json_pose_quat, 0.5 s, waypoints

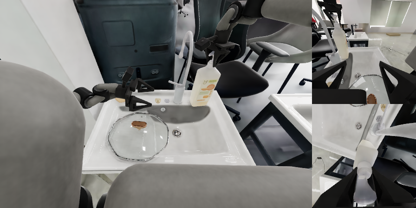R 583 -185 239, -2 1 -100, 91 42 -1, 36. L 426 89 168, -7 -99 -15, -100 7 0, 89. Base. Camera 65 58 500, 69 2 -72, 2 -100 0
{"right": {"position": [0.583, -0.185, 0.239], "rotation": [0.011, -0.537, -0.843, 0.000], "gripper": 0.036}, "left": {"position": [0.426, 0.089, 0.168], "rotation": [0.477, 0.515, -0.555, 0.447], "gripper": 0.089}, "base": [0.000, 0.000, 0.000]}

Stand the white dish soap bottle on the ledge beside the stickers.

{"right": {"position": [0.514, -0.175, 0.243], "rotation": [0.021, -0.536, -0.844, 0.018], "gripper": 0.000}, "left": {"rotation": [0.477, 0.515, -0.555, 0.446], "gripper": 0.090}, "base": [0.000, 0.000, -0.001]}
